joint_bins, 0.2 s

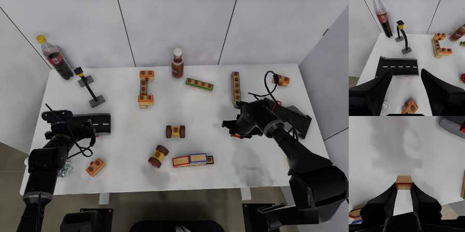R joints 13 93 -63 -2 62 30, 294 -239 59, 2 0 -100, -28 -96 -1, 31. L joints 5 57 -44 2 33 -3, 300 330 182, 73 6 -69, 8 -100 -1, 68. Camera 2 13 852, 43 -1 -90, -2 -100 0

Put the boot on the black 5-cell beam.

133 125 130 127 129 104 49 128 128 128 128 128 128 174
